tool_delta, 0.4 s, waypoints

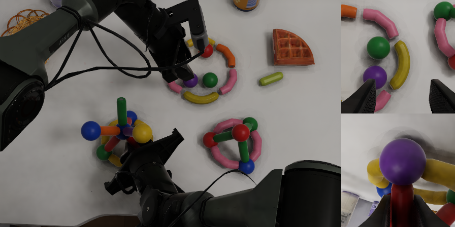R -74 755 225, -29 67 68, -78 25 -57, 17. L 24 691 364, 51 84 -17, 9 -25 -97, 45. Camera 805, -1 93 36, 100 1 0

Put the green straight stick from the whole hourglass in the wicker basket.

R500502499499500500488 L434560403509491442501
